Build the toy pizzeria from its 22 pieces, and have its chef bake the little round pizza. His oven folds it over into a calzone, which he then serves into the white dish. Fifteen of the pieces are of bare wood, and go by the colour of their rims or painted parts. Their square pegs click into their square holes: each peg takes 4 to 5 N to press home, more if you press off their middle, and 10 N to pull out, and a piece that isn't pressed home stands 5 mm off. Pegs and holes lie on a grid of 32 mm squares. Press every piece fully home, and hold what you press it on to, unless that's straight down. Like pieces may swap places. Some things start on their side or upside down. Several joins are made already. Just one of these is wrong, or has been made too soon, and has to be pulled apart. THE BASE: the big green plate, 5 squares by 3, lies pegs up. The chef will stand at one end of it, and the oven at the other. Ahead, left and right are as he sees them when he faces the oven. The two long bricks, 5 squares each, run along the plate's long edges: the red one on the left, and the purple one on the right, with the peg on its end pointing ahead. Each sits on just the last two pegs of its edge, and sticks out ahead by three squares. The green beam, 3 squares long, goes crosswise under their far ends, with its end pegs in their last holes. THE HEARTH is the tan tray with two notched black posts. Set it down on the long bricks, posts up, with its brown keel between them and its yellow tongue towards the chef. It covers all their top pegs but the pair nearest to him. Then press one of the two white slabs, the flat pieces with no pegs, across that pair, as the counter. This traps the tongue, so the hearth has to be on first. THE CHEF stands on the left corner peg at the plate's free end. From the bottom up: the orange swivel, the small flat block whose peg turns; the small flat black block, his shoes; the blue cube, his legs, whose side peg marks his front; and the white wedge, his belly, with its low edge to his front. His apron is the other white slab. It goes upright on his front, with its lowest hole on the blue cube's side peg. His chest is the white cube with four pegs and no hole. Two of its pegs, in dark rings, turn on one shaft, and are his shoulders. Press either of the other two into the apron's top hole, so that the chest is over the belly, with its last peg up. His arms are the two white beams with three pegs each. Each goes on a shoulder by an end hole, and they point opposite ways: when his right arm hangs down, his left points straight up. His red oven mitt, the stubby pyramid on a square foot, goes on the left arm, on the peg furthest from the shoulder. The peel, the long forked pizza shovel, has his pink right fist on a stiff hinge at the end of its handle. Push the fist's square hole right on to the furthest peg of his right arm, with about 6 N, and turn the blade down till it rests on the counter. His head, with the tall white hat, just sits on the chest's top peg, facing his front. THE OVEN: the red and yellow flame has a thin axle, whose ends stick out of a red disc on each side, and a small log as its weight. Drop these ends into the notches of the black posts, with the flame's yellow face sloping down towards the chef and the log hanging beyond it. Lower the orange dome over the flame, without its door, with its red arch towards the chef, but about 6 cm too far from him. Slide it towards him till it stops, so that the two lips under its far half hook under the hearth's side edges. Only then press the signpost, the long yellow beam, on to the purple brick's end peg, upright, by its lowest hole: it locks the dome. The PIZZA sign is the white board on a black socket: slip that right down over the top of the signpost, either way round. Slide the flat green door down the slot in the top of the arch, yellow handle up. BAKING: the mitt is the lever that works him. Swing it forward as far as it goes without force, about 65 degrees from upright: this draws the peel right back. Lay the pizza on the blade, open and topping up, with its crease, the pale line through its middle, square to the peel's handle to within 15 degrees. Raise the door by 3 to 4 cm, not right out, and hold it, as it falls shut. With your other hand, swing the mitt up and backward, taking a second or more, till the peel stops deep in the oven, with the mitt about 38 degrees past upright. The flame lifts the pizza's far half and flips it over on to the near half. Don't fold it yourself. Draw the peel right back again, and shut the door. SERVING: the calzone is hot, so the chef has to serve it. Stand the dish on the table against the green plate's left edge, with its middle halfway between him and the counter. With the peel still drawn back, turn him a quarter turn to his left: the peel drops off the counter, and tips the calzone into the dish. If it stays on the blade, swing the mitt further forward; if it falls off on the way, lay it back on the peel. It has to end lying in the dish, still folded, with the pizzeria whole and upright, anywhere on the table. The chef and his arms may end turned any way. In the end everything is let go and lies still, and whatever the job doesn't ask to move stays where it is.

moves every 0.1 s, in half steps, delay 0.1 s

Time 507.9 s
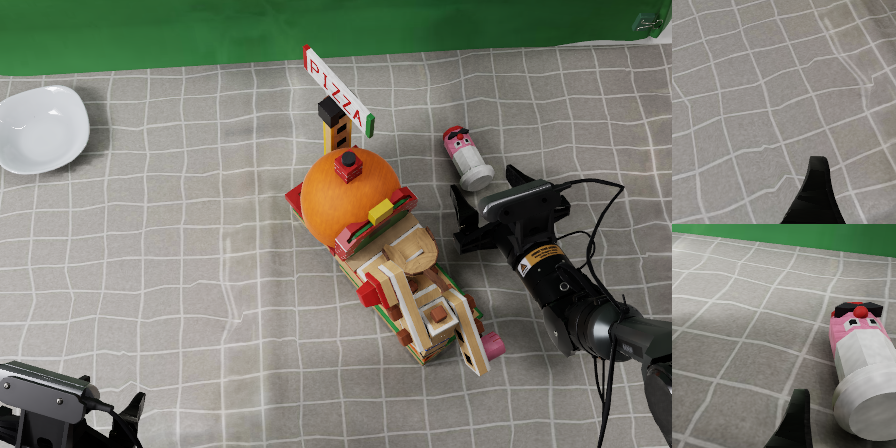C568 R543727358467534588594500535071 L444694285520570569596500473050

R497514514
R497514514496500498500
R497514512
R497512510
R497510508
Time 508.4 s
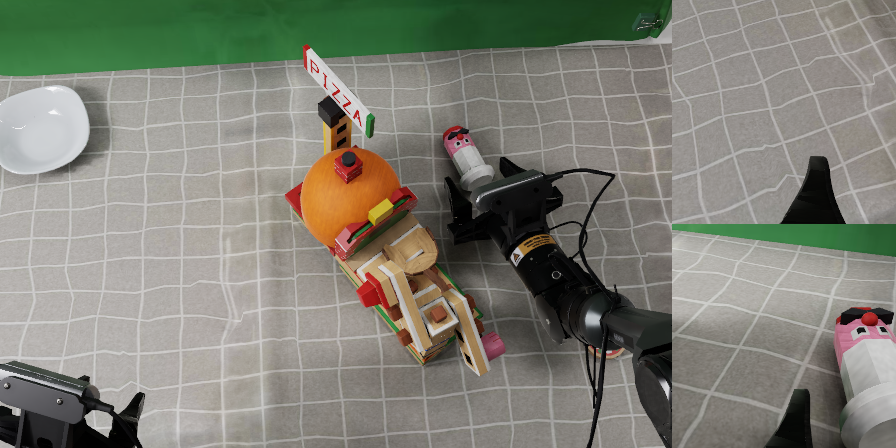C568 R542729361467535588594500535071 L444694285519570569596500473050

R500510506
R502508502
R502508500
R502506498
R502506498
R502506498
R502506498
R502506498
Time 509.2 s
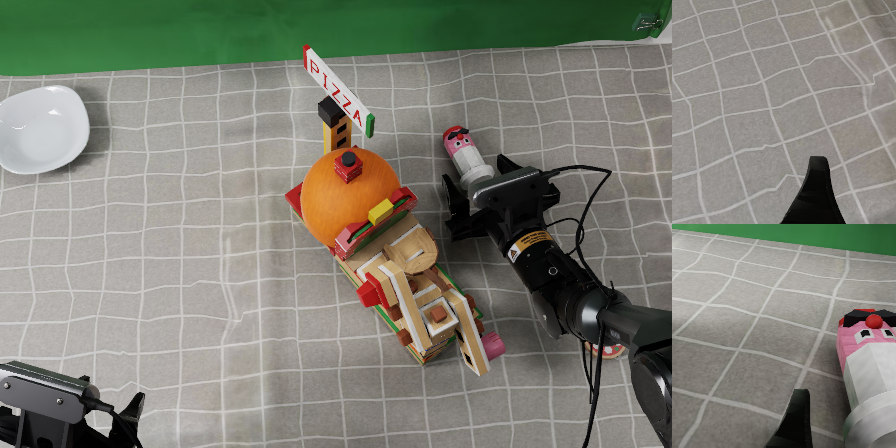C568 R542729362467535588594500535071 L444694285519570569596500473050

R502504498
hold
hold
hold
hold
R502500500500500500461
